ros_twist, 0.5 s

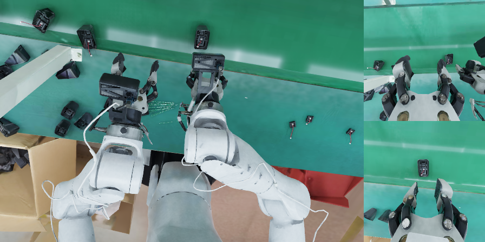R 490 32 96, 48 5 -88, 10 -100 0, 43. L 501 199 202, 76 -2 -64, -3 -100 1, 64. Camera 701 138 765, -51 -9 -85, 17 -99 1

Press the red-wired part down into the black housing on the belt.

right_twist: {linear: {x: -0.014, y: -0.009, z: 0.029}, angular: {x: 0.00, y: -0.02, z: 0.01}}
right_gripper: {position: 0.050}
left_twist: {linear: {x: 0.000, y: 0.000, z: 0.000}, angular: {x: 0.00, y: 0.00, z: 0.00}}
left_gripper: {position: 0.064}
